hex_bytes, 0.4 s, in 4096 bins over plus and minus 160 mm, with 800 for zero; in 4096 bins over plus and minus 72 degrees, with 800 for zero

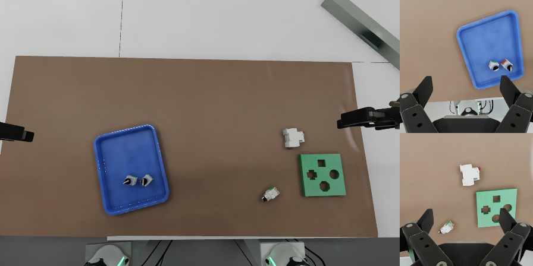R 396 405 83, 5 100 1, 100 -5 -5, 88. L -402 381 50, 4 100 -4, 100 -4 -6, 88. Camera 751, 2 99 15, 100 -2 0

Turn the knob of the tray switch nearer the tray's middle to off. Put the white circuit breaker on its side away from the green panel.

81783397E84A7FB7E600077F8C79398388077F37A4
